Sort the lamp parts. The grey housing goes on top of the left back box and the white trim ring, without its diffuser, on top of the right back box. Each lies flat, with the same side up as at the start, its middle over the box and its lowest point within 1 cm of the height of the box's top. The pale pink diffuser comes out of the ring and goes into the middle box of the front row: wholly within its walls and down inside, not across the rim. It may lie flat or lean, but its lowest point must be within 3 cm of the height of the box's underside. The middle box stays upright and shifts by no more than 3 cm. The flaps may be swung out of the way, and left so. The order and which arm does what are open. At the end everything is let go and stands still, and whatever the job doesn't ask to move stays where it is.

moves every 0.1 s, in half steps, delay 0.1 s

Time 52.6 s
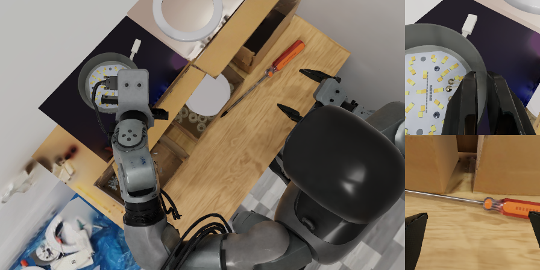C581 R544738311421532552556503583082e614702261 L470710310498560580600507497007e480694234

L498496501
hold
hold
L498496501
L498496501
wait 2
L498500501
L498504501
L498504501501502502522
L500504500500502500522
L502506499500500500516
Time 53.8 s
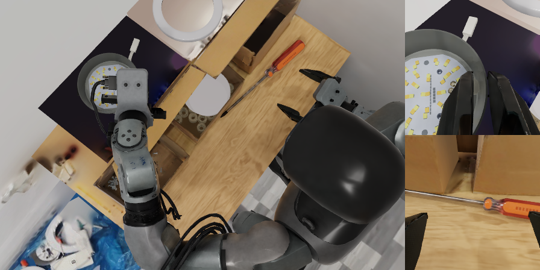C581 R544738311421532552556503583082e614702261 L470710311498559581600509496025e480694234

L500508497
L500506497
L502504499
L503504497
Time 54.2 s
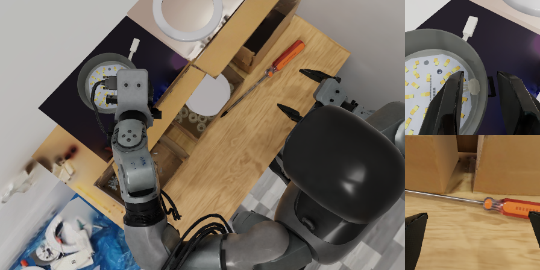C581 R544738311421532552556503583082e614702261 L470710311497559581600509497027e480694234

L503494497
L503484497
L502472490
L500464482
L491468458496500495511
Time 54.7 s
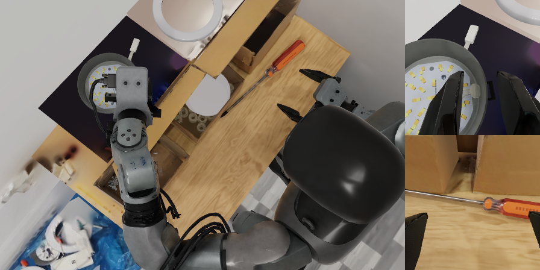C581 R544738311421532552556503583082e614702261 L469705310496558581599511498027e480692232

L484476440498502494511
L476482421499502496516
L478482420500504497511
L482480429500504497512
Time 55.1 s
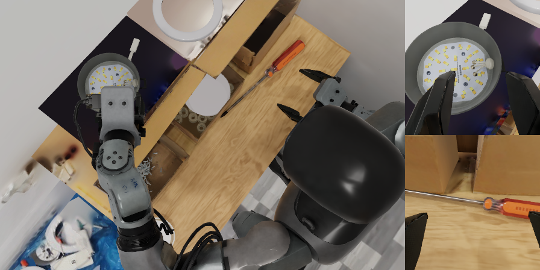C581 R544738311421532552556503583082e614702261 L464701299495559580600509499044e480688225

L486482442500504497507
L490490459500504497506
L491494471
L494500484
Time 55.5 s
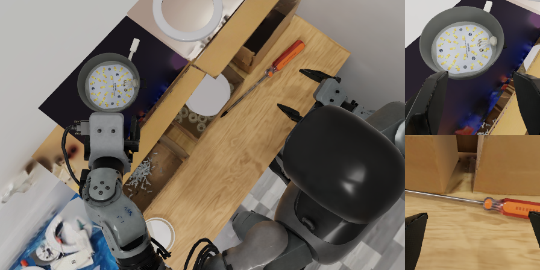C581 R544738311421532552556503583082e614702261 L462697289498559581600509496054e482684217

L495502491
L496504495
L496506495
L496506495
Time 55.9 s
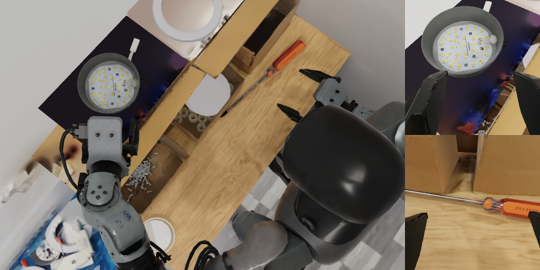C581 R544738311421532552556503583082e614702261 L462697289499558581599509495054e483684216

L496506495
L496506495
L498506494
L498506494
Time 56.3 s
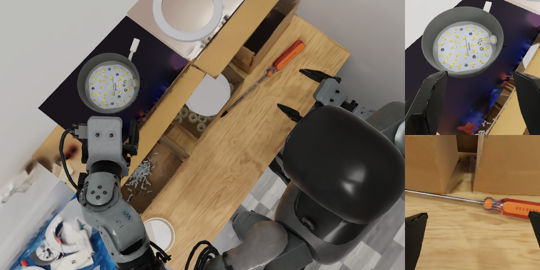C581 R544738311421532552556503583082e614702261 L462697289499558581599509495054e483684216

L499506496
L499506496
L499506496
L499506496
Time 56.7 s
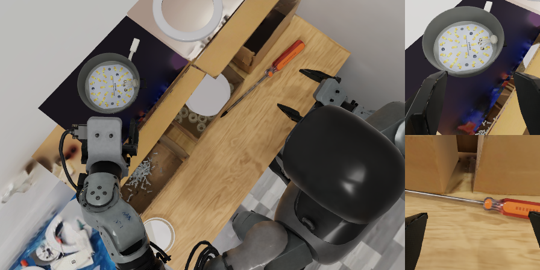C581 R544738311421532552556503583082e614702261 L462697289498558581599509495054e483684215

L497506497
L499506496
L499506496
L500506497
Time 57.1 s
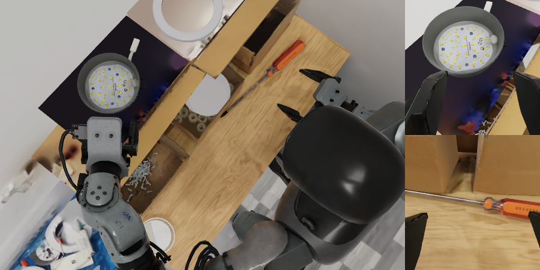C581 R544738311421532552556503583082e614702261 L462697289498558581599509495054e483684215

L499506496
L499506496
L499506496
L499506498
L499506498
L499504498
L502504499
L500504497
L502504499
L499504498
hold
L499504498
done
